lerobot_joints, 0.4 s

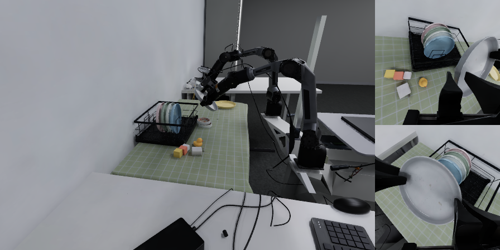R joints 13 101 -85 17 43 -31, 454 -160 261, 51 33 -79, 55 -84 0, 4. L joints -28 105 -78 -29 19 6, 436 7 240, 56 -52 -65, -40 -85 34, 35. Camera 404 1121 576, 10 -92 -39, -99 -11 0
{"right_j1.pos": 12.5, "right_j2.pos": 101.3, "right_j3.pos": -84.5, "right_j4.pos": 17.3, "right_j5.pos": 42.5, "right_j6.pos": -30.8, "right_grip.pos": 4, "left_j1.pos": -27.6, "left_j2.pos": 104.8, "left_j3.pos": -78.5, "left_j4.pos": -29.2, "left_j5.pos": 19.4, "left_j6.pos": 6.3, "left_grip.pos": 35}

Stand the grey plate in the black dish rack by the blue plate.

{"right_j1.pos": 12.6, "right_j2.pos": 101.0, "right_j3.pos": -84.4, "right_j4.pos": 17.2, "right_j5.pos": 42.0, "right_j6.pos": -30.3, "right_grip.pos": 0, "left_j1.pos": -26.6, "left_j2.pos": 100.7, "left_j3.pos": -76.0, "left_j4.pos": -28.2, "left_j5.pos": 21.5, "left_j6.pos": 6.2, "left_grip.pos": 36}
